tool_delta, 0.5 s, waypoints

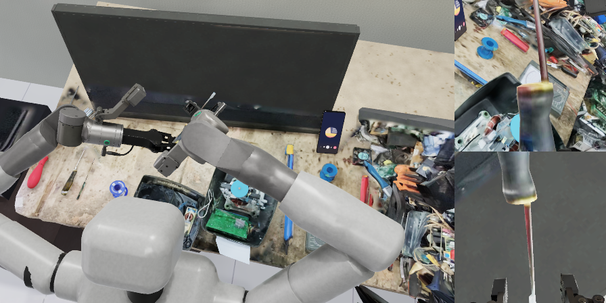R -62 792 537, -9 71 69, -77 -49 41, 39. L -127 890 509, 93 36 4, 24 -52 -82, 29. Camera 1237, 0 88 48, 100 0 0

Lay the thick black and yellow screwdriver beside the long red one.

R500500500500500500501 L415319416554490484471
